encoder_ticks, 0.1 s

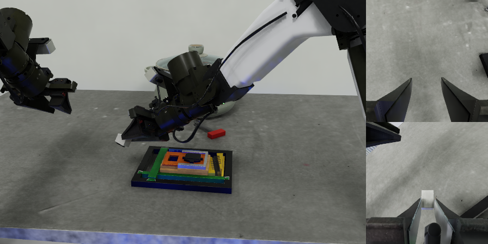R joints 46 115 69 10 -26 14, 313 129 72, 17 83 -53, 75 -46 -48, 17. L joints 5 74 46 -23 14 11, 344 285 114, 61 -20 -77, -22 -97 8, 39. Camera -338 -46 368, 93 9 -37, 10 -99 0
2574,3360,2832,2162,1747,2211,17,2100,2887,2574,1783,2208,2176,39

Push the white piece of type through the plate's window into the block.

2545,3342,2805,2232,1682,2276,4,2083,2904,2545,1906,2239,2179,39
